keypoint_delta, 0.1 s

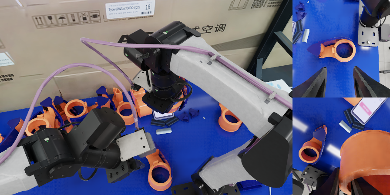R 51 493 340, 8 99 14, 60 -17 78, 13. L -22 539 207, 61 76 21, 31 1 -95, 34. Camera 733, 0 80 60, 100 0 0

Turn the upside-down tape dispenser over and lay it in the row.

R522533523502499482499507445 L528511508437540471470527484
